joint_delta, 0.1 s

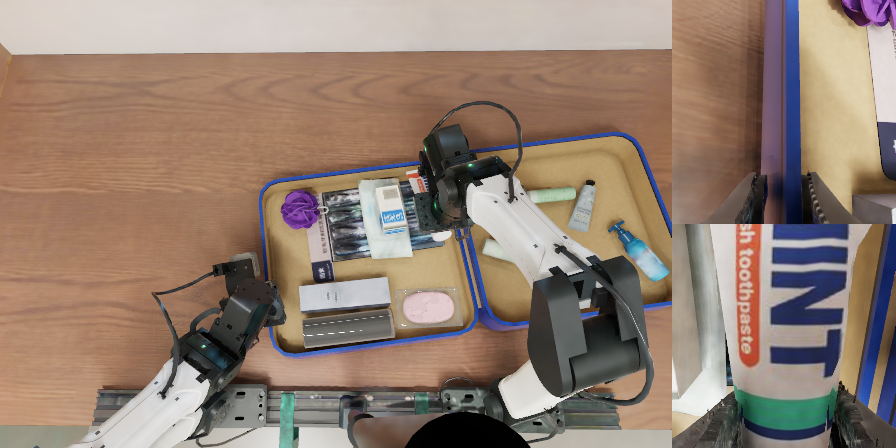R joints 18 101 67 -48 0 7, 329 -150 87, 14 3 -99, 17 -99 -1, 38. L joints -35 50 7 -7 -12 -44, 206 160 44, 64 -16 -75, 13 -94 31, 15. Camera 18 16 914, 34 2 -94, 1 -100 -2

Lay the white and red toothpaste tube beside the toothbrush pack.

R506514478549514526493 L500500500500500500493
